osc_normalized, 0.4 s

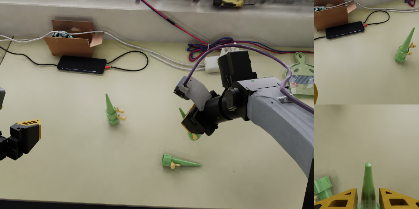R 342 -43 102, 19 57 -80, 89 -45 -11, 16. L 259 317 215, 82 -31 -47, -34 -94 1, 93. Camera 1 7 699, 53 4 -84, 8 -100 0

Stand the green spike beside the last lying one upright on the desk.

[0.042, 0.092, -0.070, 0.395, -0.175, -0.041, 0.99, 0.000, 0.000, 0.000, 0.000, 0.000, 0.000, -1.00]
